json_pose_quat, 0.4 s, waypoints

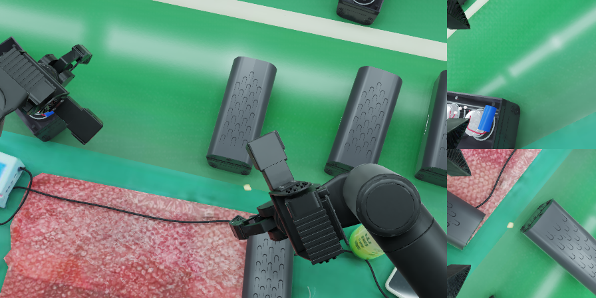R 425 -34 122, 26 21 -94, 59 -81 -2, 108. L 610 397 100, 45 15 -88, -76 59 -29, 108. Camera 215 10 985, 33 6 -94, 18 -98 0
{"right": {"position": [0.425, -0.034, 0.122], "rotation": [0.060, -0.938, -0.304, -0.156], "gripper": 0.108}, "left": {"position": [0.610, 0.397, 0.100], "rotation": [0.242, -0.453, 0.857, -0.040], "gripper": 0.108}}

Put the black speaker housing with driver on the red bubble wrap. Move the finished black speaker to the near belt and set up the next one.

{"right": {"position": [0.396, -0.041, 0.118], "rotation": [0.038, -0.966, -0.226, -0.123]}, "left": {"position": [0.600, 0.451, 0.088], "rotation": [0.273, -0.428, 0.861, 0.014]}}
